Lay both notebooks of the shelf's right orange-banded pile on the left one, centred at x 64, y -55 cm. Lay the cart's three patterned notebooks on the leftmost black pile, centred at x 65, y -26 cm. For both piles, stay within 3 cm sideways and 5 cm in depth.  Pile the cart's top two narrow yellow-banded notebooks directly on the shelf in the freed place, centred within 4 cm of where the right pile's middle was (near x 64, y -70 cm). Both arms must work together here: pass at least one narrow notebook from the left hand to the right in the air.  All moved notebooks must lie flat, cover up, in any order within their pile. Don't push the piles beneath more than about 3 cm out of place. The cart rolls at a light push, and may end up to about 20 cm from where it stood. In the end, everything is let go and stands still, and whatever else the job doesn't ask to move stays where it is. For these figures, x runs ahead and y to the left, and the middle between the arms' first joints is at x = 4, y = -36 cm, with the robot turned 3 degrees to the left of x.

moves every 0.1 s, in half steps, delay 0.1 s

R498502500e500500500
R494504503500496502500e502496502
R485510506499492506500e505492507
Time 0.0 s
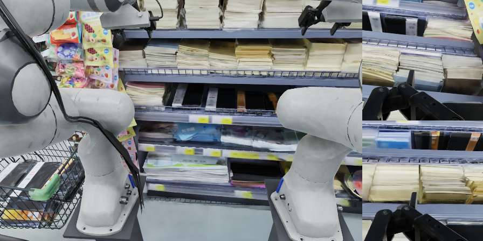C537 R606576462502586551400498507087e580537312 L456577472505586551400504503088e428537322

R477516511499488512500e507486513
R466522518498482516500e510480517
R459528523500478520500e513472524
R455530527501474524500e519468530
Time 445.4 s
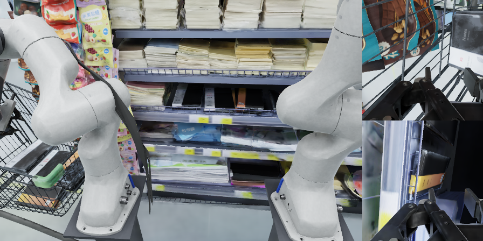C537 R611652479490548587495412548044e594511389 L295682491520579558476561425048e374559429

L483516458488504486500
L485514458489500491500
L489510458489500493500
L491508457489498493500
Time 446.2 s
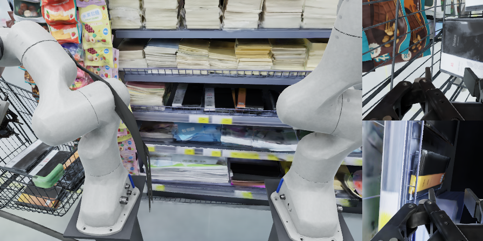C537 R611652479490548587495412548044e594511389 L293684486528580553477559423048e371564428

hold
L504500504
L504500504
L504500504
L504500504
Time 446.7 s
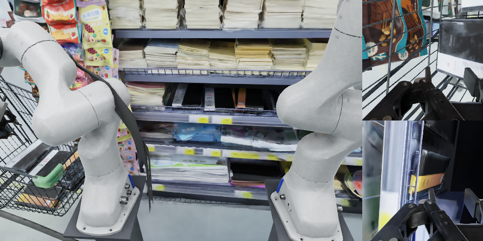C537 R611652479490548587495412548044e594511389 L292684485528581552478558422048e371564427

hold
hold
hold
hold
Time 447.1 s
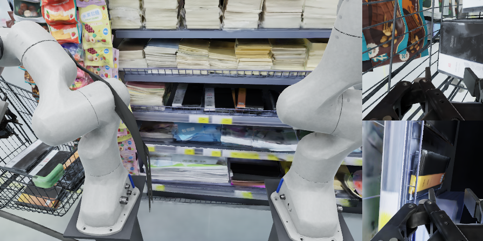C537 R611652479490548587495412548044e594511389 L293684486528581552477558422048e371564428

hold
L493522477499492512514
L485544458495486524514
L489544456495486524511
L496552451496484530514
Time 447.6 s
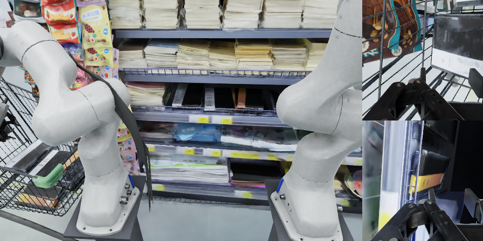C537 R611652479490548587495412548044e594511389 L290688483522583551478555420061e371564428

L496554447498482534512
L501540456498486530509
L506546452498486532508
L504550450498484534508
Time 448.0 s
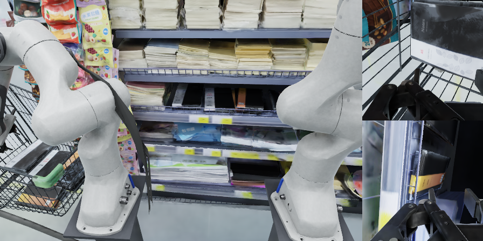C537 R611652479490548587495412548044e594511389 L288697476505586551478550417075e373564430

L505538458498486530506
L509550457497488528505
L505554458497488528505
L500546466497490524500
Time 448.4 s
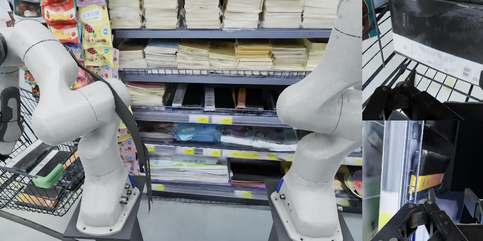C537 R611652479490548587495412548044e594511389 L287704471489586550478547414085e373564431

L504552470498494518500
L501550474498496514500
L499546478499496512500
L494536483499498512500
